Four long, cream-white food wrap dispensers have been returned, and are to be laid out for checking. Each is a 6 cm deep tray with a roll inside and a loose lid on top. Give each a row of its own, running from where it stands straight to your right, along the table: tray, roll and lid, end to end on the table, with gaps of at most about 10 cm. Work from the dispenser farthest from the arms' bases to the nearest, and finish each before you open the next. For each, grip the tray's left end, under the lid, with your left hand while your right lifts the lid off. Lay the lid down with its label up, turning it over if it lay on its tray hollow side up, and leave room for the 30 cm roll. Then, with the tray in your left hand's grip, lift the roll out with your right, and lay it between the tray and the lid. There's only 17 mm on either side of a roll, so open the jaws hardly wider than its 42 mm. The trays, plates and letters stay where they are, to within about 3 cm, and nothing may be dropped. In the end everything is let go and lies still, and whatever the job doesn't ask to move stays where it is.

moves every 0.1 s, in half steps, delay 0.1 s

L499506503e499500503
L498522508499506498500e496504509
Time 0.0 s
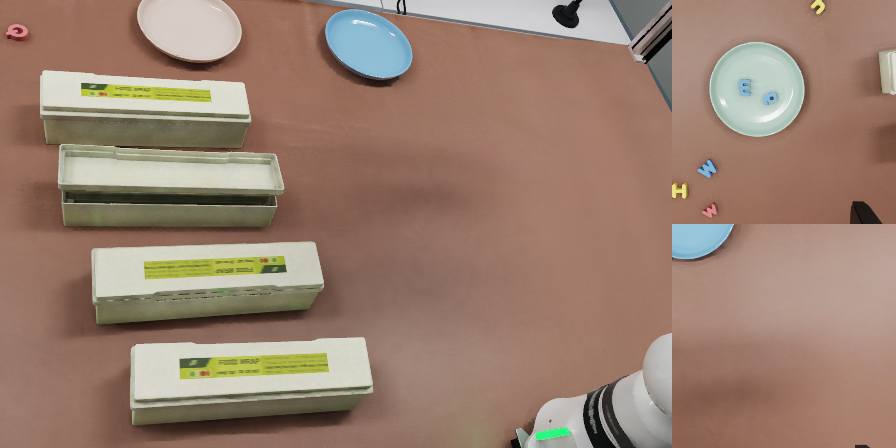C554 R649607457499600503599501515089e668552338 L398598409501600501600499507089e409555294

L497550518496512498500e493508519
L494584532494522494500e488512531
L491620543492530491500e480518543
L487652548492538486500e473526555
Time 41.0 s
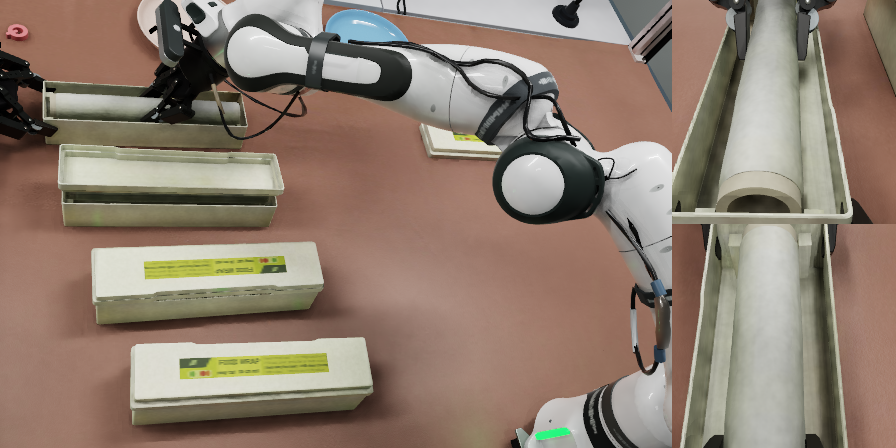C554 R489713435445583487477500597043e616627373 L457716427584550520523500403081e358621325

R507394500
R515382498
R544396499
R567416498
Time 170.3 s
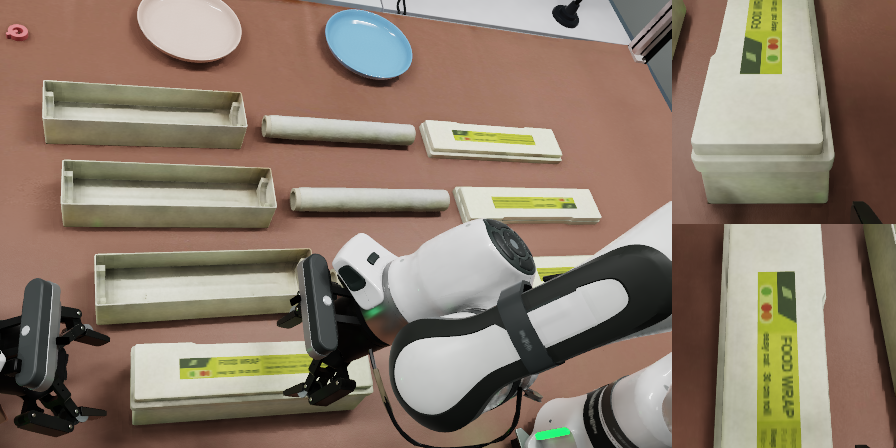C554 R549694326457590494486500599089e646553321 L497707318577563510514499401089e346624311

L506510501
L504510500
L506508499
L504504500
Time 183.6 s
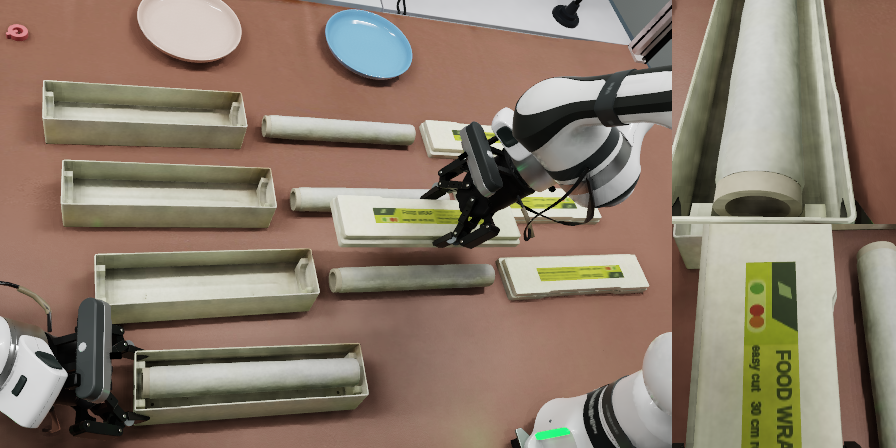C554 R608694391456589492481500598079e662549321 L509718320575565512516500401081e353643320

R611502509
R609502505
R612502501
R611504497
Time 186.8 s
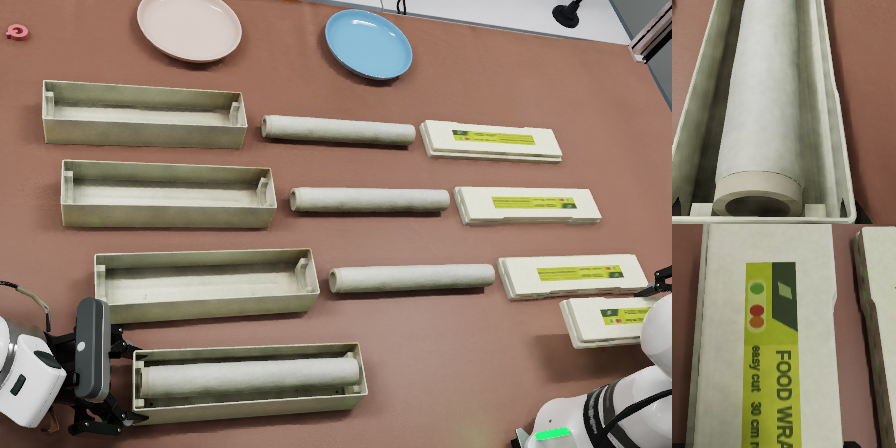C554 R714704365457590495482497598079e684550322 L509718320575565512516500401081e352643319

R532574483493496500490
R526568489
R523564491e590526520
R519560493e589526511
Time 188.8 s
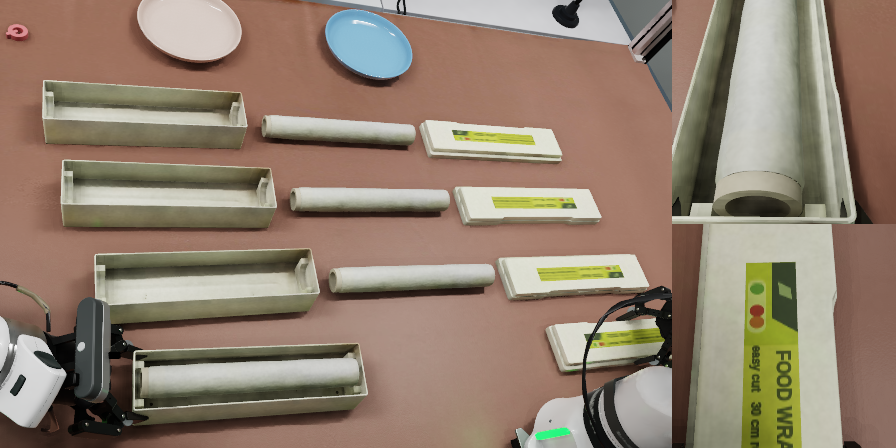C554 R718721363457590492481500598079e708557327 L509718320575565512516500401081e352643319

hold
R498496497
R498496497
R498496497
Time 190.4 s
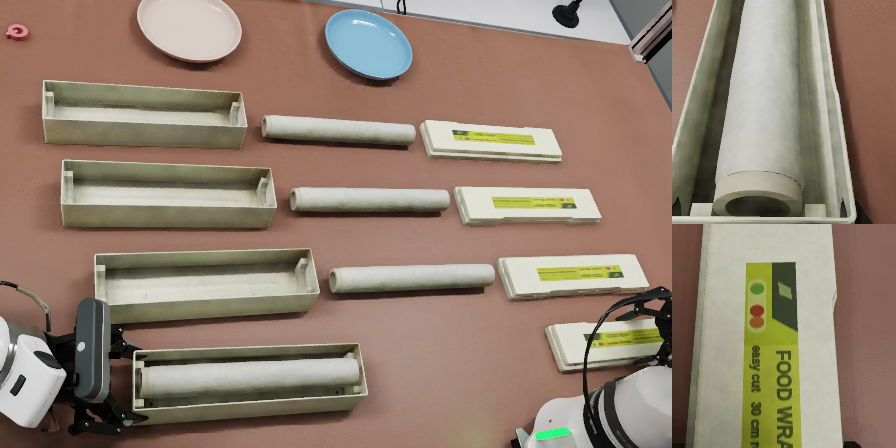C554 R718722364457590492481500598079e709558327 L509718320575565512516500401081e352643319

R500498496
hold
hold
hold
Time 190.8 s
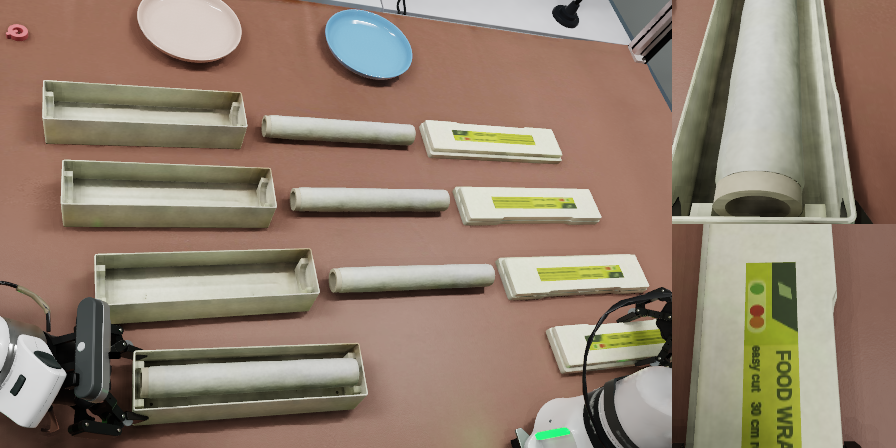C554 R718721363458590491480501598079e708557327 L509718320575565512516500401081e352643319

hold
hold
R501500502500500500514
R501500502500500500510
R501498502500500500510
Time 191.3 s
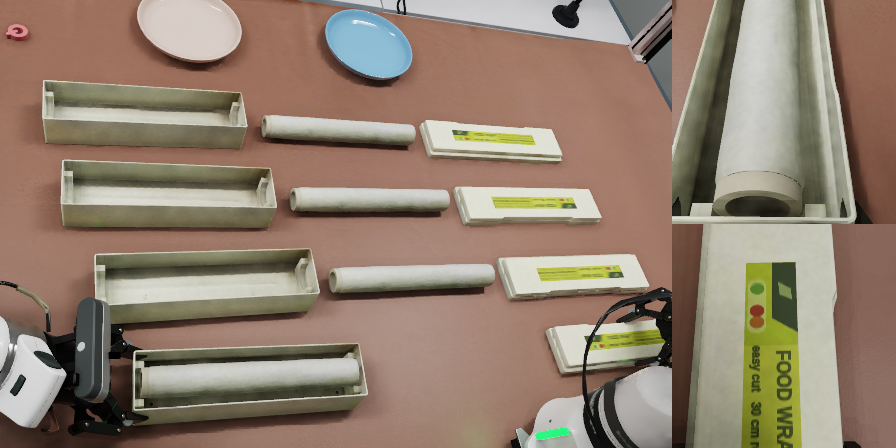C554 R718721363458590491480501598080e708557327 L509718320575565512516500401081e352643319

R501498502500500500508
R501466502e466482483
R501434502e415466492
R490396506
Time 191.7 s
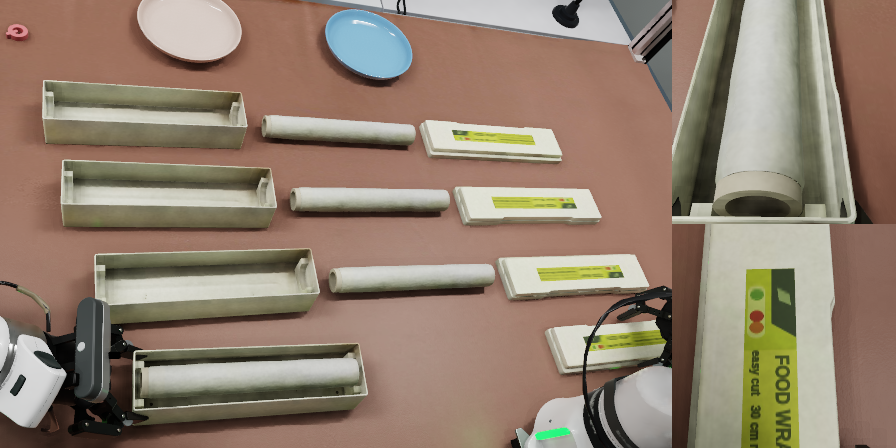C554 R717720363457590491480501598089e705556327 L509718320575565512516500401081e352643319

R483374506
R456378516500496493500
R427390531503496489500e287470475
R401412552506496491500e318482457
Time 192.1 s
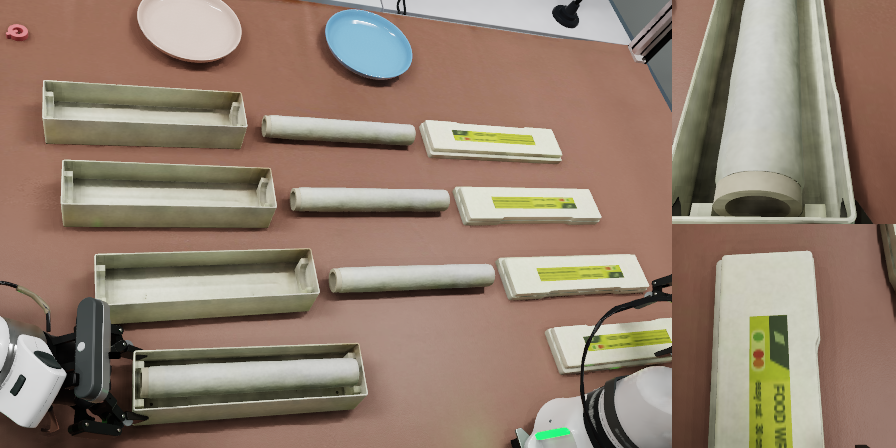C554 R715705364457589489482504598089e684551327 L509718320575565512516500401081e352643319

R384434560510496494500e350490445
R392458550507496493500
R406478537506500494500
R414490532
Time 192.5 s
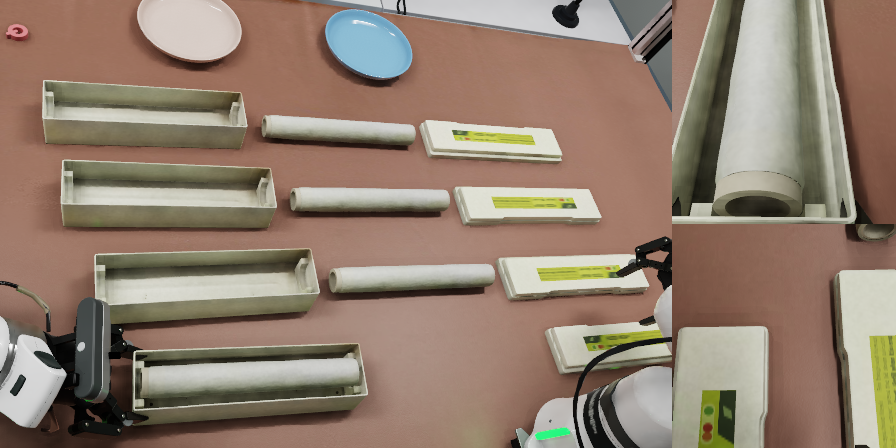C554 R699697373460591490479502598089e666549322 L509718320575565512516500401081e352643319

R421496532
R420498538502504499500
R416496543e481502474
R418496542502504496500e485502472
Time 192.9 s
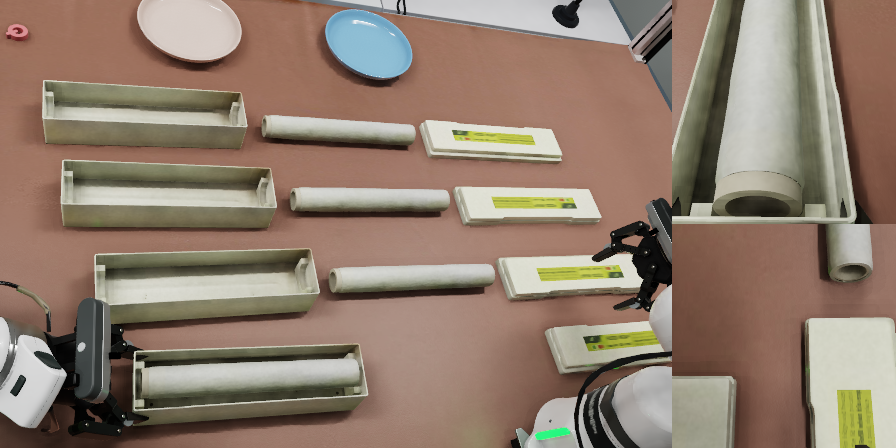C554 R687696377461592491479501598089e659550318 L509718320575565512515500401081e352643320

R417496544504504495500
R417496544504504495500
R422496541504504495500
R421496540504504495500
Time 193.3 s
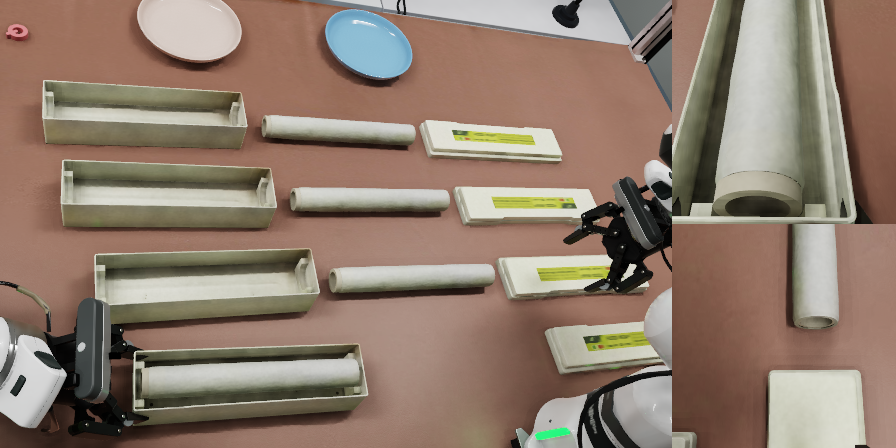C554 R673695383462592490479502598089e658550315 L509718320575565512515500401081e352643320

R419496541504504495500
R420494542504504495500
R416494543504506495500
R410494541504506495500
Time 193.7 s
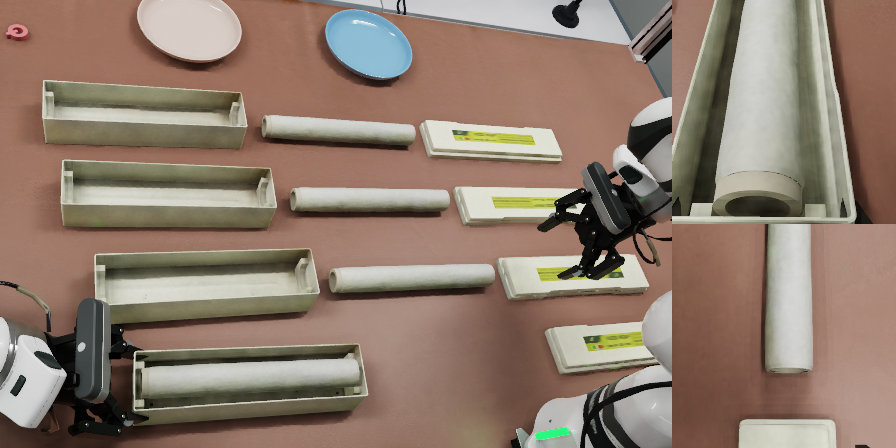C554 R661695387464593490479502598089e655550312 L509718320575565512515500401081e352643320

R411494539505504497500
R408494534505504497500
R406494530505504497500
R406496527504504495500
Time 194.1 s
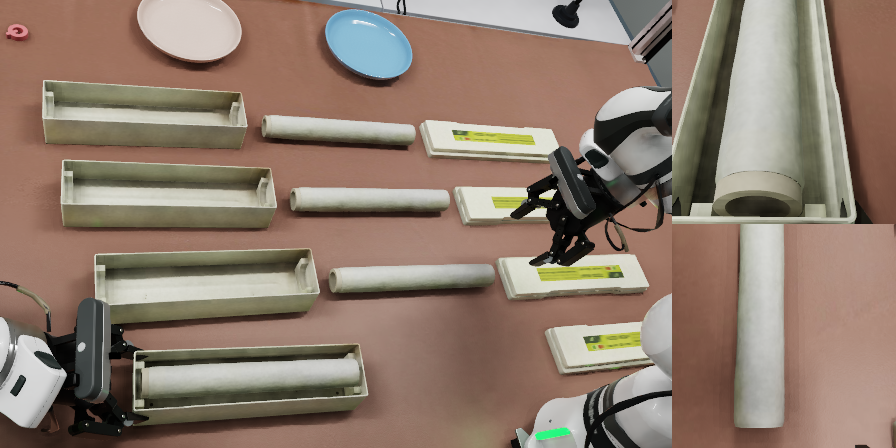C554 R648694390467594491479502598089e653551311 L509718320575565512515500401081e352643320

R403496522504504495500
R398496518504504495500
R401496515505506497500
R399498511503506498500e503498505
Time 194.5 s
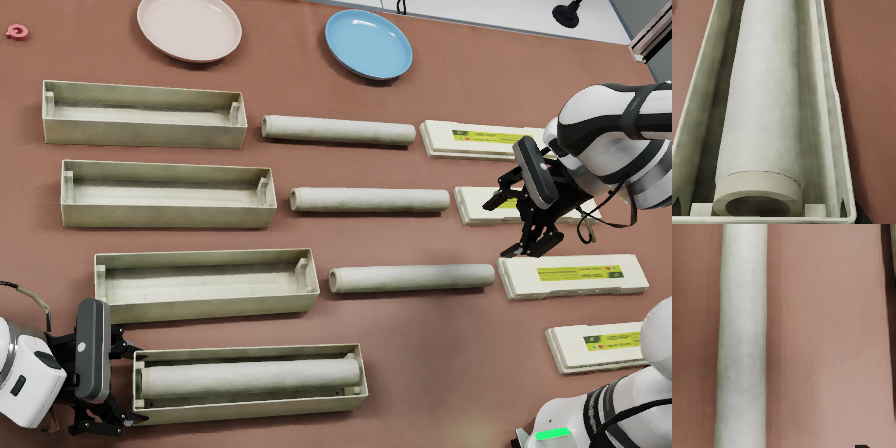C554 R633694391472596492480502598089e651552308 L509718320575565512515500401081e352643320

R398498507503504498500e504498510
R399498504503504498500
R394500500
R392502496502504499500
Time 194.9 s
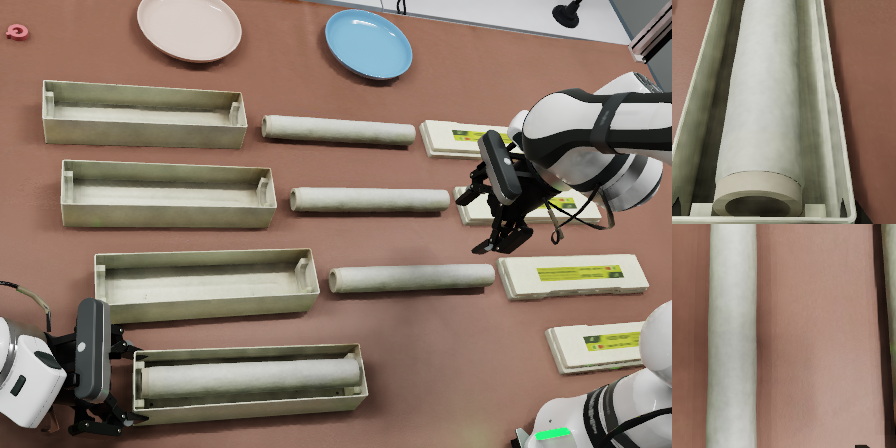C554 R620693390476597494480501598089e650552306 L509718320575565512515500401081e352643320

R392504496
R391504492500504500500
R389506489500504500500
R390506486497502499500
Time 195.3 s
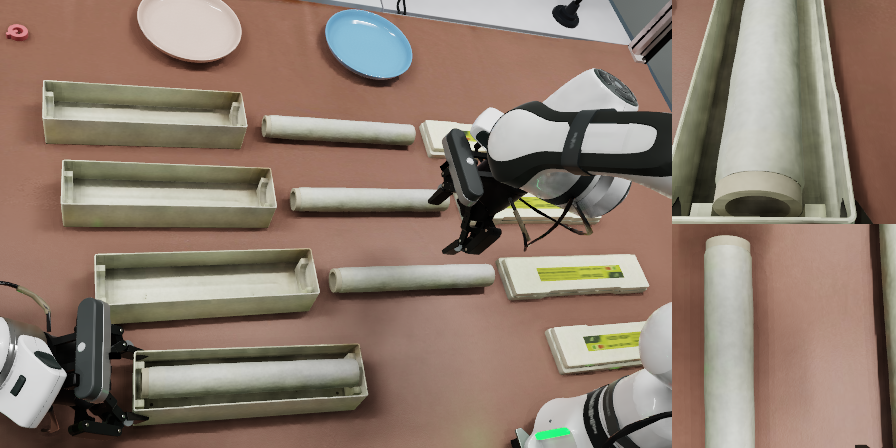C554 R608693388479598497482500598089e648553304 L509718320575565512515500401081e352643320

R389506480497502499500e514490564
R388506475
R389504477496502505500
R388504468496502505500
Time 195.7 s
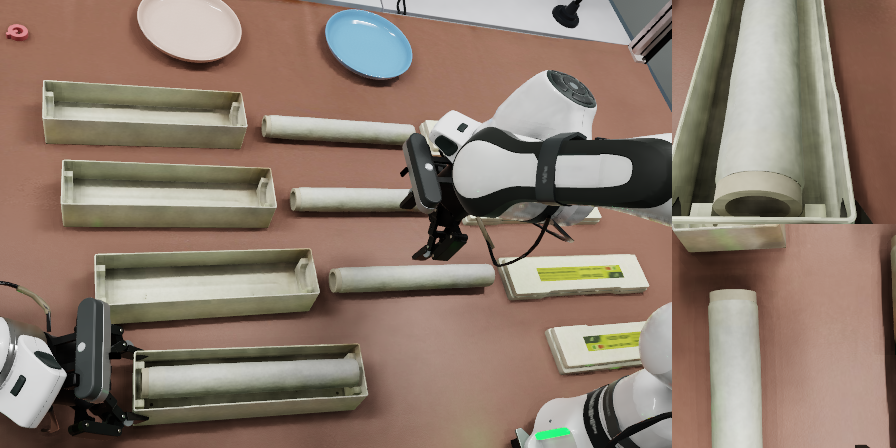C554 R594694382485599499483499598089e647553305 L509718320575565512515500401081e352643320

R388504464495502503500
R392502463496502505500
R392498459496502505500
R393494456495502508500
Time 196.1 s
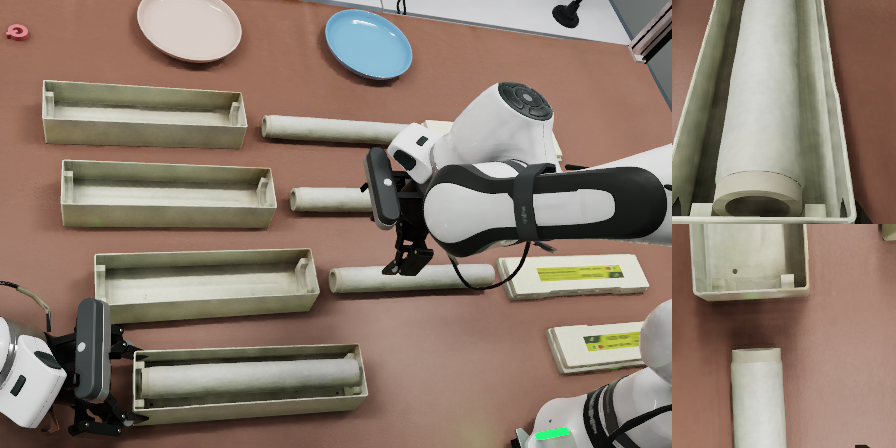C554 R584696375490599499483499599089e646553307 L509718320575565512515500401081e352643320

R395490457495502508500e492500533
R397488451497500507500e487504517
R400484449497500507500
R405482449499500506500
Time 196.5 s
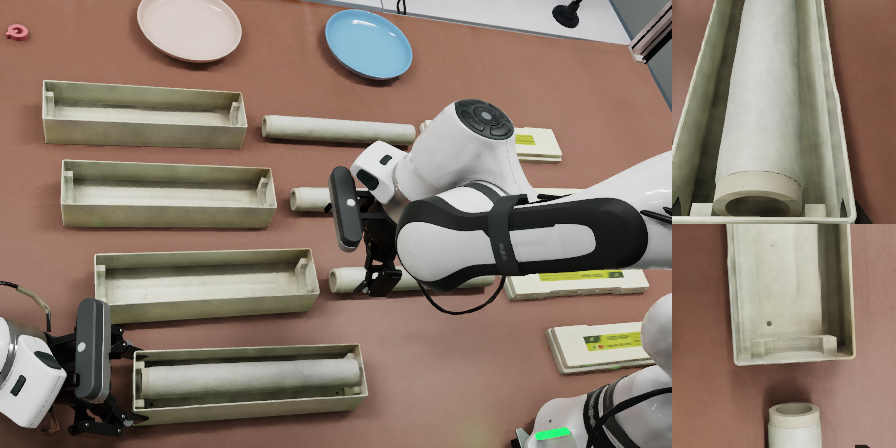C554 R573699365492600498483500599089e642555307 L509718320575565512515500401081e352643320

R408484446499502503500
R410486445500502500500
R413488451
R410490450503502498500
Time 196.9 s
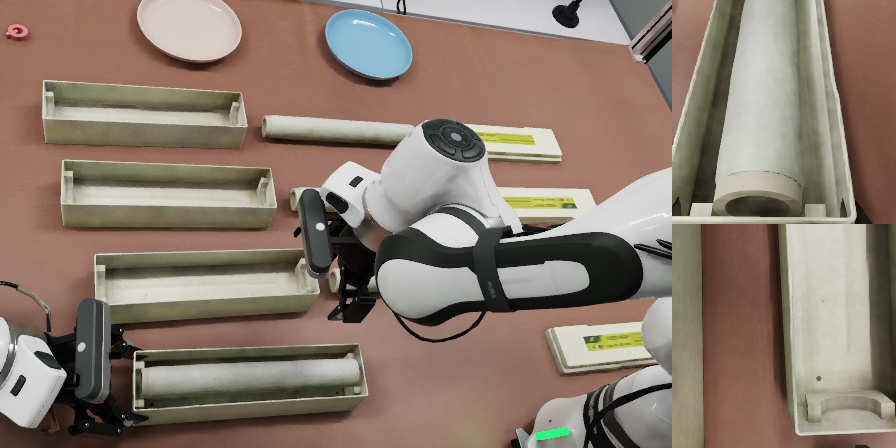C554 R564699353493600497483502598089e640556303 L509718320575565512515500401081e352643320

R409490448503504498500
R406490448
R402490445503504501500
R400490442503504501500
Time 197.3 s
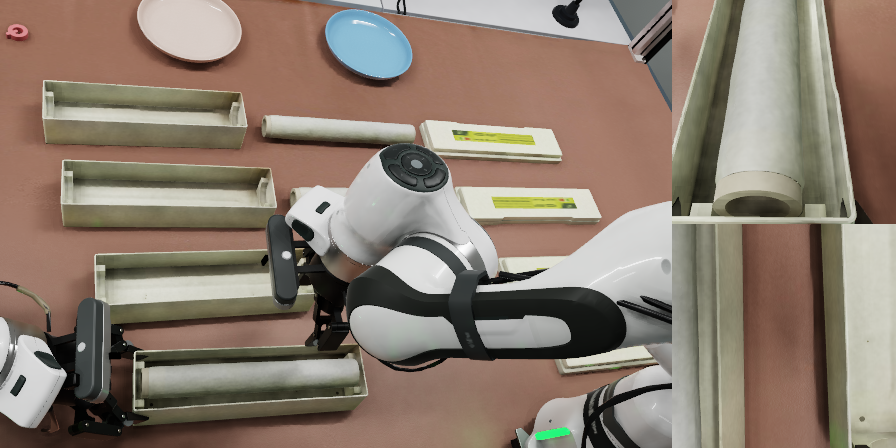C554 R557700344497600498483501599089e636559297 L509718320575565512515500401081e352643320

R400490442
R401488444501502502500
R407488449
R413486458500502504500
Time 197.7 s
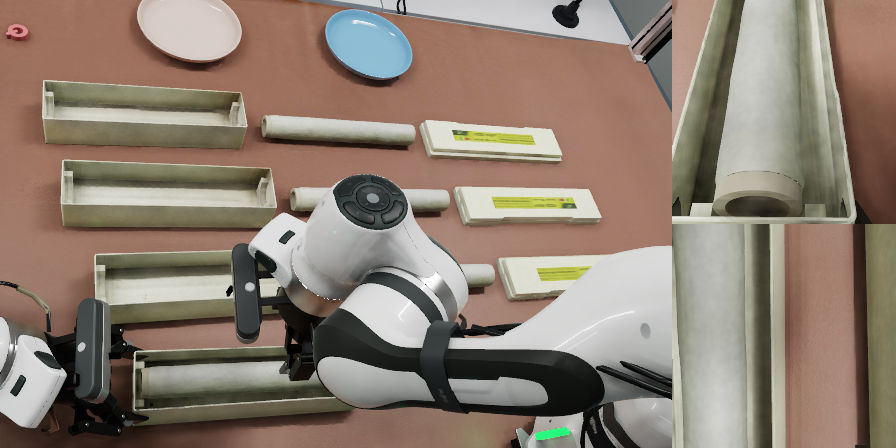C554 R549702333501600500483500599089e631564289 L509718320575565512515500401081e352643320

R420484465499504506500
R429480476497504507500
R433478480497504507500
R435478482495502508500
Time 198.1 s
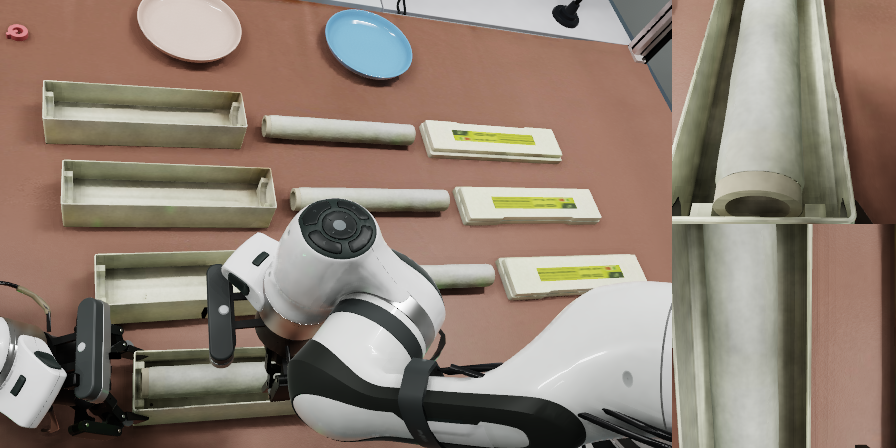C554 R545703329503600502483499599089e629567285 L509718320575565512515500401081e352643320

R436476481495502508500
R436476481495502510500
R437476482495502510500
R437478482495502510500
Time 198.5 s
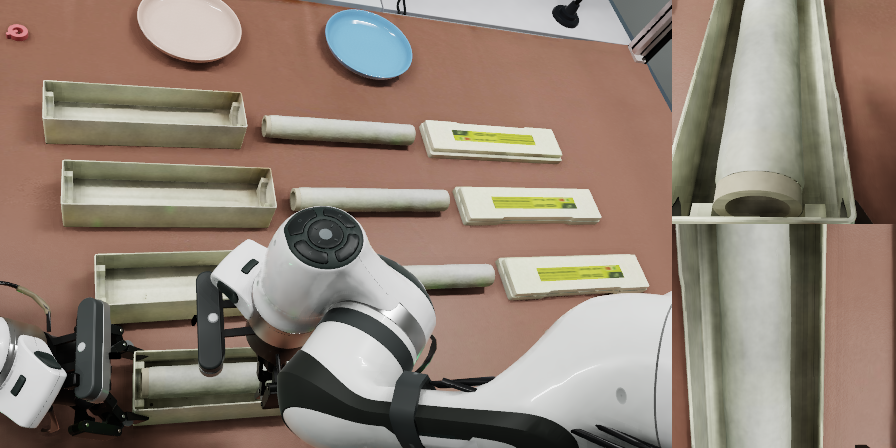C554 R543703327504600502483499599089e628569284 L509718320575565512515500401081e352643320

R437478482495504508500
R440476488495504508500
R443476491495502510500
R447476495495502510500
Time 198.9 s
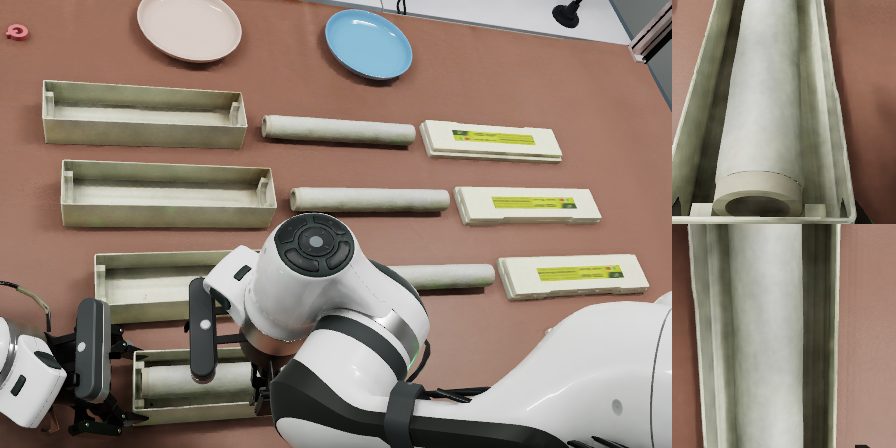C554 R541703325505600502484498599089e627570283 L509718320575565512516500401081e352643320

R450474496495502510500
R450474496495502510500
R450474496495502510500
R456476497494502509500
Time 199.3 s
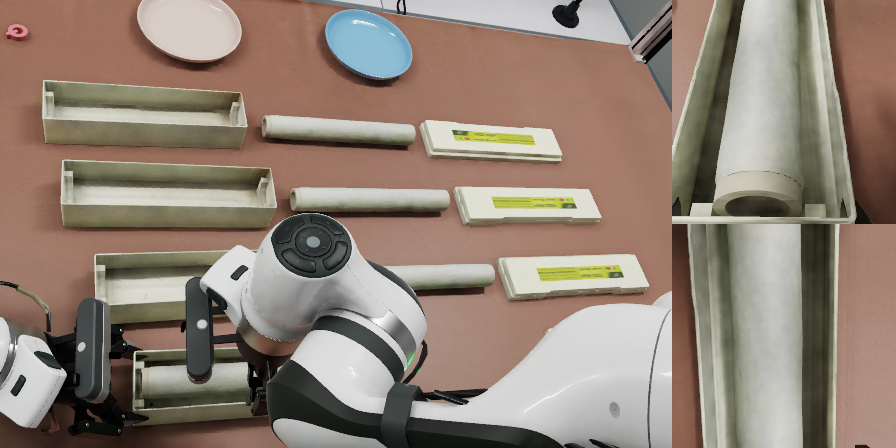C554 R539703325504600502484498599089e627570283 L509718320575565512516500401081e352643320

R470484497496500505500
R486492497
R496498498
R502502496
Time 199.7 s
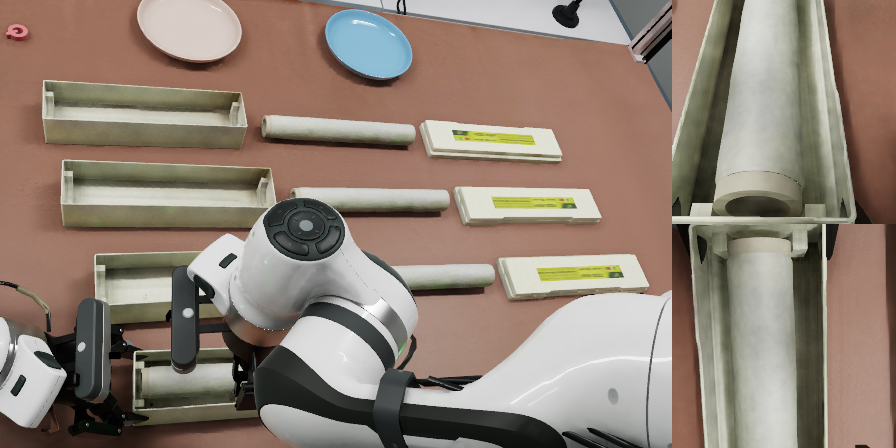C554 R534700325500600500485500599089e626570284 L509718320575565512516500401081e352643320

R503502498
R504500500
R504500502
R504500502
